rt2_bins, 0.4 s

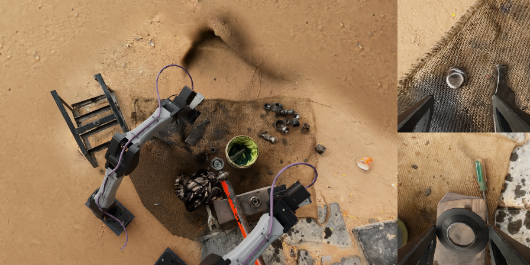R 487 -322 179, 33 -21 -92, -57 -82 -2, 53. L 568 207 84, 42 -3 -91, -5 -100 1, 64. Camera 301 -58 1100, 20 16 -97, 63 -77 0

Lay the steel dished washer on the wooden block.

0 128 128 128 128 128 128 116 127 128 127 128 128 129 73
